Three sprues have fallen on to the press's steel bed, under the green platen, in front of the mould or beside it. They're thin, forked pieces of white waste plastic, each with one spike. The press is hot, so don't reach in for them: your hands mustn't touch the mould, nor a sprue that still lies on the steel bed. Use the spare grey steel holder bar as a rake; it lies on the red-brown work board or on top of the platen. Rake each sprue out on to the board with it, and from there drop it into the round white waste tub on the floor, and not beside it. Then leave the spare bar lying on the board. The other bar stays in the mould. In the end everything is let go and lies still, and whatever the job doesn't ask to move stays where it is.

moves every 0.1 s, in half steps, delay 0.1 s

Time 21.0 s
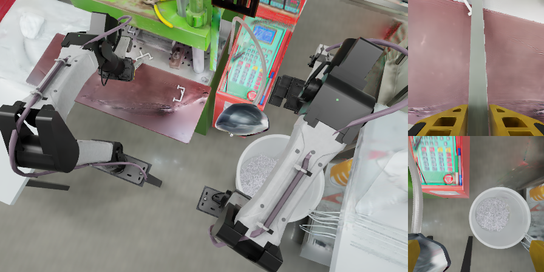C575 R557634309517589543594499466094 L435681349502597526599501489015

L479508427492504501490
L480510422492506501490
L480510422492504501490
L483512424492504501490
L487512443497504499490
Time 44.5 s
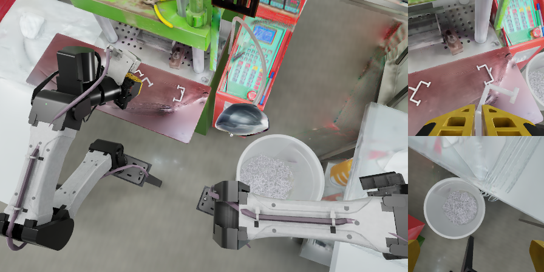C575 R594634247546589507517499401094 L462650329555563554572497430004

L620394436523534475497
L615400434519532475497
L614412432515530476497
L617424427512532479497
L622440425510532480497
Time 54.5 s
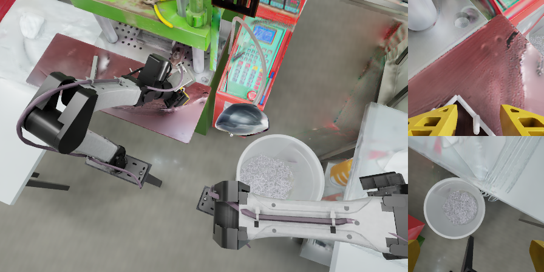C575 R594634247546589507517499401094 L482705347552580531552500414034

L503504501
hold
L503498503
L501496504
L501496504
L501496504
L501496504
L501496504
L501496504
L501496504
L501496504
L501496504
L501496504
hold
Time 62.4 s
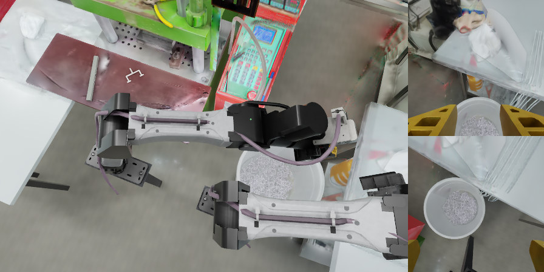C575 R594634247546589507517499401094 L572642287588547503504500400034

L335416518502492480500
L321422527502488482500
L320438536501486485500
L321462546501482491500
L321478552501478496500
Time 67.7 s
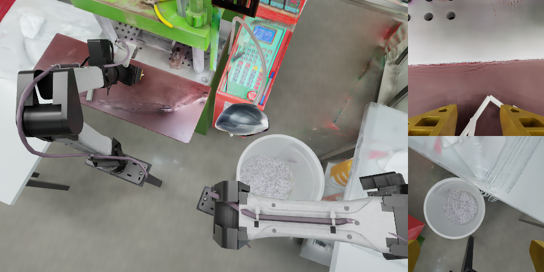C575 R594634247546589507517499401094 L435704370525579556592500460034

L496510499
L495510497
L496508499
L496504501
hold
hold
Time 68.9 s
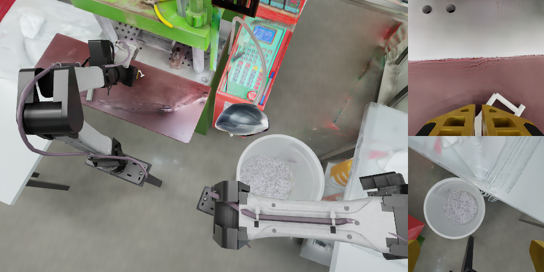C575 R594634247546589507516499401094 L435706369524580555592500461004

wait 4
L497490499
L496482495
L492458484
L490436478
L489400474511502501497
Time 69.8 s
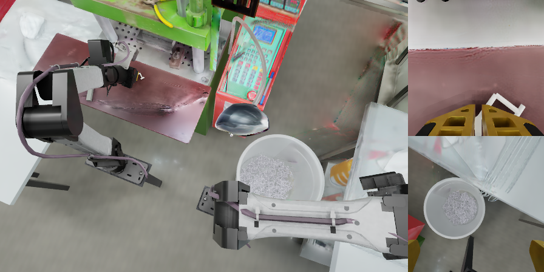C575 R594634247546589507516499401094 L435704365524583550592497461004

L488374472516504499497
L518354464525512494497
L544346456530522490497
L576350443533530485497
L595354438534536482497
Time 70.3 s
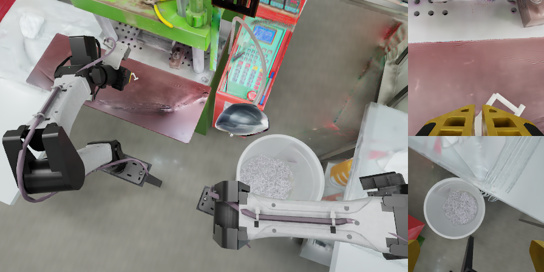C575 R594634247546589507516499401094 L438680353529579554590497456004

L608358432533538480497
L610358427531536479497
L610362420528534476497
L607368417525532475497
L604378414521530476497
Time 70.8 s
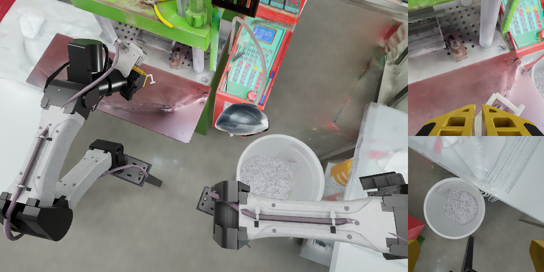C575 R594634247546589507516499401094 L462654336554563555572499430004

L601386413518530477497
L601396411513528477497
L599404413511526477497
L604412414513528475497
L607420417511528475497
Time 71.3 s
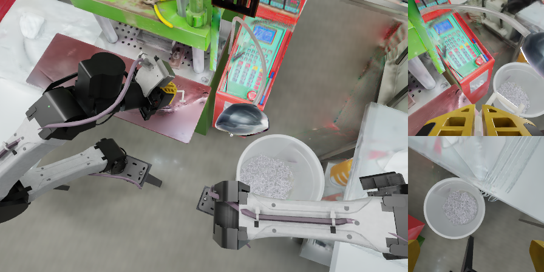C575 R594634247546589507516499401094 L488633314580547538543499410004

L617446422506530481497
L627456425505530484497
L636470435504526486497
L642478439502526489497
L648492452502520493497
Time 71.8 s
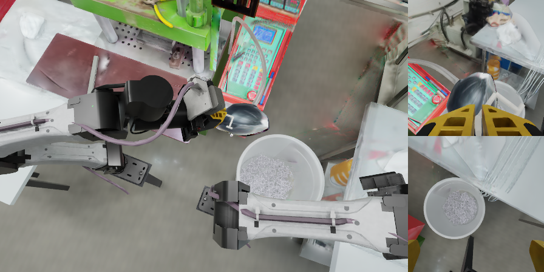C575 R594634247546589507516499401094 L519628297591539517518500402004

L652496457503518495497
L655506466502514499497
L657510472503512501497
L659510478502510499497
L657510478502510499497
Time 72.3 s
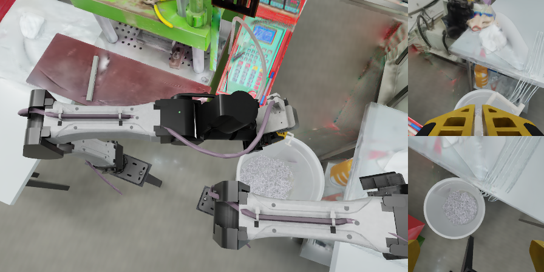C575 R594634247546589507516499401094 L554635290590542509509500400004

L639506480502510499497
L622502480502510499497
L583496483501508497497
L556492485501508496497
L527488487501506497497
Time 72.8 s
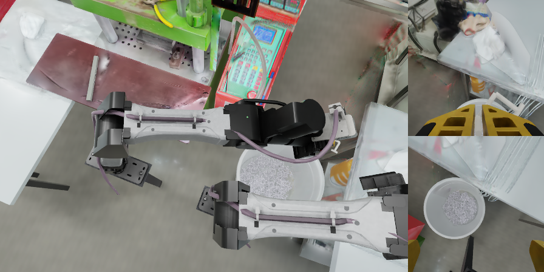C575 R594634247546589507516499401094 L577639288590544506507500400004

L513484489501506497497
L505484490501506497497
L506486492501506497497
L504490492
L504490492
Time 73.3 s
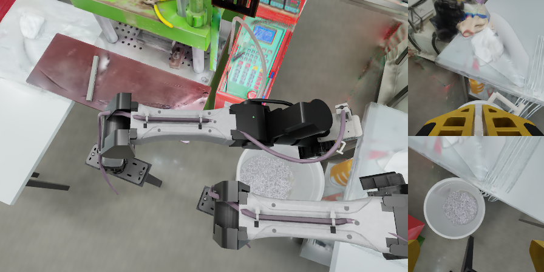C575 R594634247546589507516499401094 L579638288590544505505500400004

L502494493
L503496495
L501498497
hold
hold
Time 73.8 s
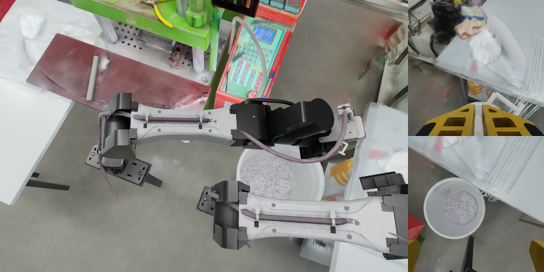C575 R594634247546589507516499401094 L579637287590543503504500400004

hold
L500500500500498500540
L500500500500498500540
L500500500500498500524
hold
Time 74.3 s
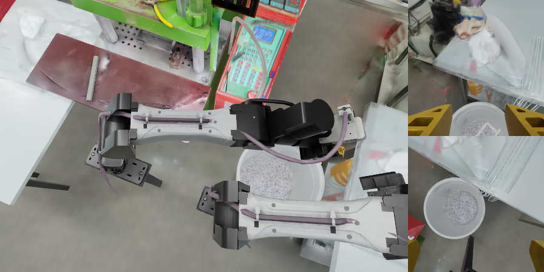C575 R594634247546589507516499401094 L579637287590543503503500400043

hold
hold
hold
hold
hold
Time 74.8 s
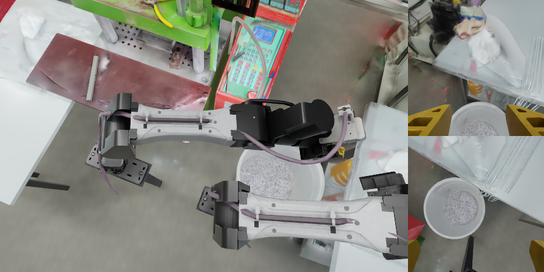C575 R594634247546589507516499401094 L579637287590543503503500400043

L494494502
L490490501
L477474499
L462456500
L451436500
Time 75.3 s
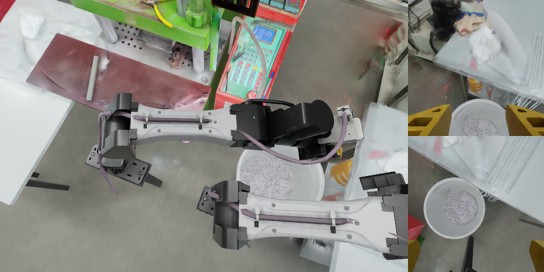C575 R594634247546589507516499401094 L578640287588547503504501400043

L442414498499500490500
L447416499500500487500
L455436498499500490500
L468466498
L477488499
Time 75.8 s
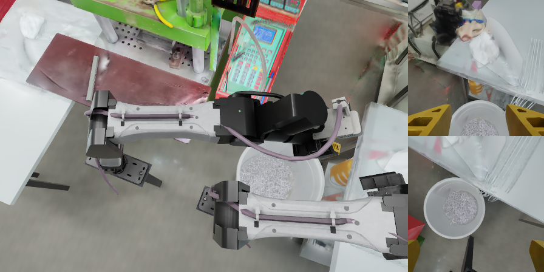C575 R594634247546589507516499401094 L572628287590543504504501400043

L481492500
L481492500
L481490500
L481492500
L483490499
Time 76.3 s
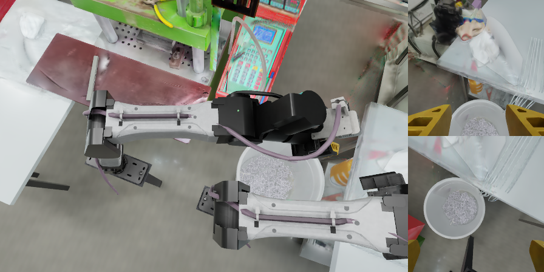C575 R594634247546589507516499401094 L571629287590543504504500400043

L487490500
L494494500
hold
L501504502
hold
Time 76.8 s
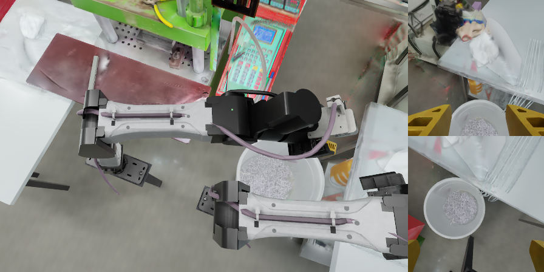C575 R594634247546589507516499401094 L569627287590543504504500400043

hold
hold
hold
hold
hold
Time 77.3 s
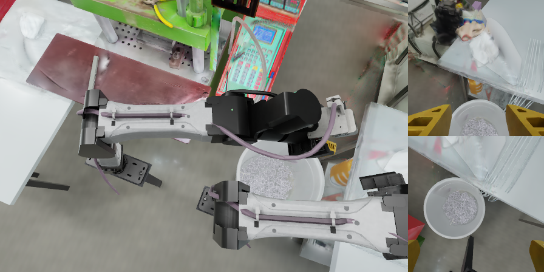C575 R594634247546589507516499401094 L569627287590543504504500400043

hold
hold
hold
hold
hold
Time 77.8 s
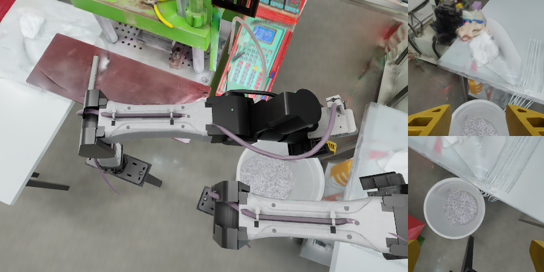C575 R594634247546589507516499401094 L569627287590543504504500400043

hold
hold
hold
hold
hold
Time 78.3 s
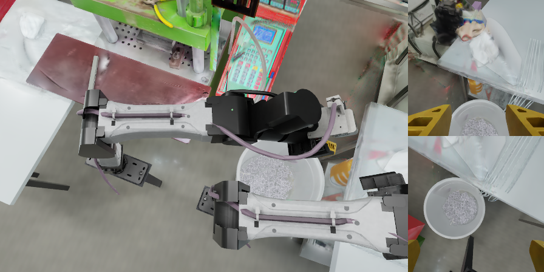C575 R594634247546589507516499401094 L569627287590543504504500400043

done
